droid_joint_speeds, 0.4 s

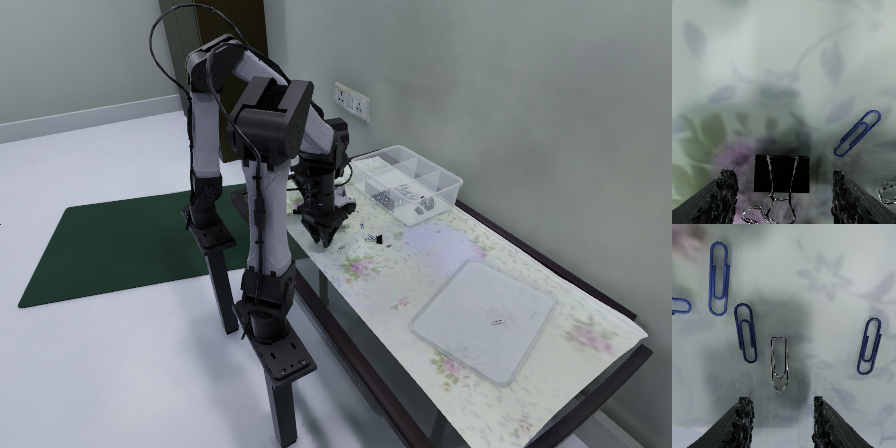R joints 40 99 57 -48 -1 19, 215 -18 24, -1 0 -100, 34 -94 0, 29. L joints -8 100 57 -47 0 -17, 282 158 22, 0 -1 -100, 14 -99 1, 45. Camera -153 -679 631, 42 69 -59, 85 -52 0

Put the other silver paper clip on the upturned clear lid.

[0.00, -0.01, 0.00, 0.00, 0.00, 0.00, 0.70, 0.00, 0.00, 0.00, 0.00, 0.00, 0.00, 0.52]
